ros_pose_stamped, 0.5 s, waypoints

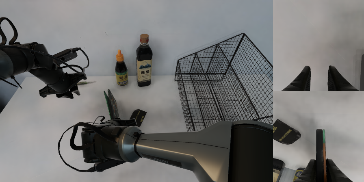R 313 96 72, 63 -4 -77, -23 94 -23, 10. L 414 245 131, 34 -11 -93, 32 -92 23, 18. Camera 16 21 556, 69 1 -73, 0 -100 -2
right_pose: {position: {x: 0.3132, y: 0.0961, z: 0.0719}, orientation: {x: -0.150, y: 0.929, z: -0.073, w: 0.329}}
right_gripper: {position: 0.0103}
left_pose: {position: {x: 0.4136, y: 0.2453, z: 0.1307}, orientation: {x: 0.967, y: 0.182, z: 0.158, w: 0.087}}
left_gripper: {position: 0.0175}

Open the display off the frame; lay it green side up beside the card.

right_pose: {position: {x: 0.3172, y: 0.0983, z: 0.0469}, orientation: {x: -0.172, y: 0.920, z: -0.077, w: 0.343}}
right_gripper: {position: 0.0072}
left_pose: {position: {x: 0.4291, y: 0.1638, z: 0.1155}, orientation: {x: 0.963, y: 0.188, z: 0.172, w: 0.087}}
left_gripper: {position: 0.0166}
